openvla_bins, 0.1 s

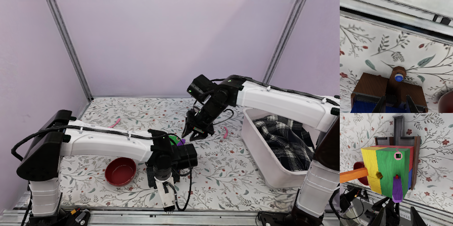R 66 88 598, -45 66 60, 89 41 21, 33. L -24 255 596, -2 64 77, -97 17 -17, 28. Camera 649, -1 -77 -64

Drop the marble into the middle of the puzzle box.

128 128 128 128 128 128 93 128 129 130 128 128 128 71
